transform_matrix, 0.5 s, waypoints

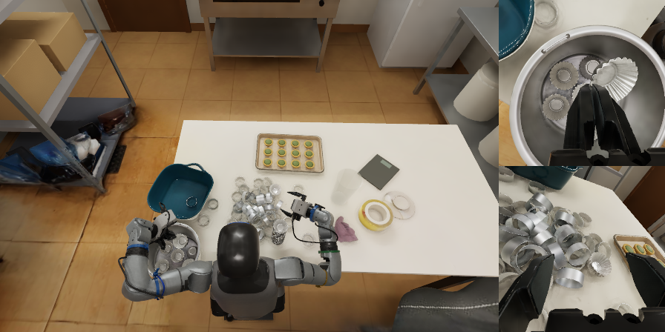R 295 -173 126, 58 76 -31, 79 -41 46, 70. L 153 259 156, 13 -46 -88, -81 -56 18, 2. Camera -193 -20 1123, 56 -1 -83, -3 -100 -1
right matrix: -0.221 0.787 0.576 0.295 0.511 -0.410 0.756 -0.173 0.830 0.462 -0.312 0.126; gripper: 0.070
left matrix: 0.576 -0.807 0.131 0.153 -0.684 -0.563 -0.464 0.259 0.448 0.178 -0.876 0.156; gripper: 0.002

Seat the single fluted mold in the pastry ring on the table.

right matrix: -0.422 0.728 0.540 0.339 0.500 -0.310 0.809 -0.135 0.756 0.611 -0.233 0.152
left matrix: 0.561 -0.590 0.580 0.220 -0.199 -0.776 -0.598 0.241 0.804 0.220 -0.553 0.181; gripper: 0.000
